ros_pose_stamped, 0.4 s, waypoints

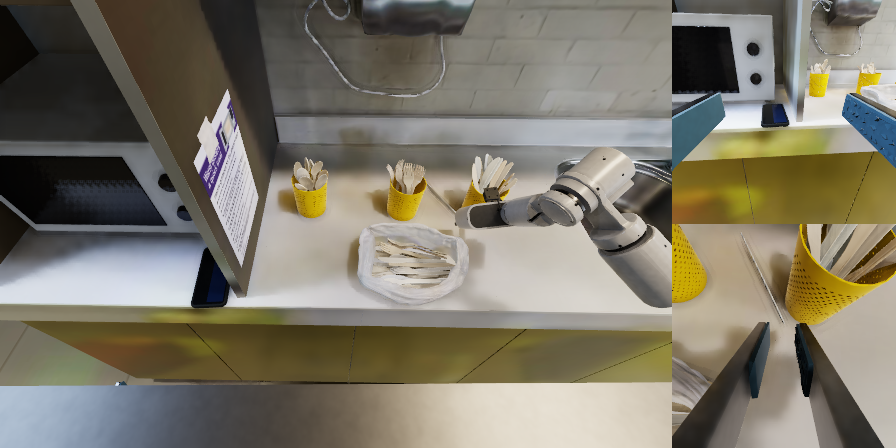R 547 -343 93, 61 -8 -79, 4 -99 13, 20. L 159 280 135, 100 -9 1, -9 -100 0, 94. Base. Head 0 52. Camera 60 -1 681, 62 0 -78, -1 -100 0
right_pose: {position: {x: 0.5472, y: -0.3425, z: 0.0932}, orientation: {x: 0.945, y: 0.042, z: 0.321, w: 0.057}}
right_gripper: {position: 0.0201}
left_pose: {position: {x: 0.1589, y: 0.2802, z: 0.1354}, orientation: {x: 0.703, y: -0.030, z: 0.709, w: 0.032}}
left_gripper: {position: 0.0940}
base: {forward: 0.0000, left: 0.0000, turn_left: 0.000}
head: {pan: 0.000, tilt: 0.901}

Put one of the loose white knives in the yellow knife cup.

right_pose: {position: {x: 0.5591, y: -0.3546, z: 0.0572}, orientation: {x: 0.910, y: 0.163, z: 0.378, w: -0.060}}
right_gripper: {position: 0.0237}
left_pose: {position: {x: 0.1584, y: 0.2803, z: 0.1362}, orientation: {x: 0.703, y: -0.031, z: 0.710, w: 0.033}}
base: {forward: 0.0000, left: 0.0000, turn_left: -0.004}
head: {pan: 0.000, tilt: 0.897}
